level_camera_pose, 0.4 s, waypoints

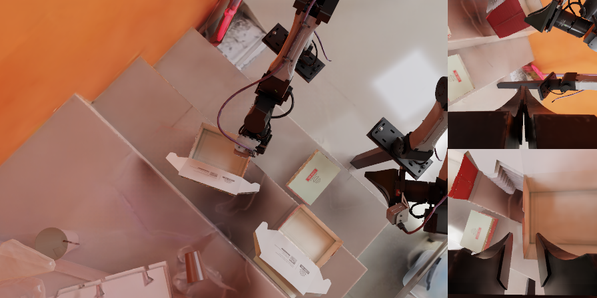R 93 1341 166, -19 66 -73, -93 12 36, 33. L 403 1218 78, -93 34 12, -20 -77 61, 0. Camera 1543, 0 99 13, 100 0 0
R523835291481566427407512536033 L601804270407534512480423561000

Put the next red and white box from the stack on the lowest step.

R524835291481566427407512536001 L601804270407535512479423561000
